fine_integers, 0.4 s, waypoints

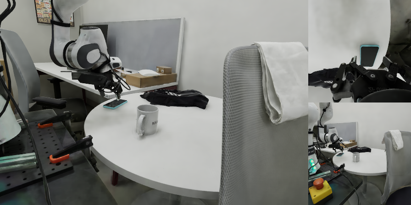R 445 255 51, 33 19 -93, -48 88 1, 87. Camera 71 -529 322, 61 73 -32, 78 -63 6
44531,25494,5111,-6865,26800,1465,8740

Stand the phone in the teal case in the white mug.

44743,26251,617,-6827,26637,1370,8768
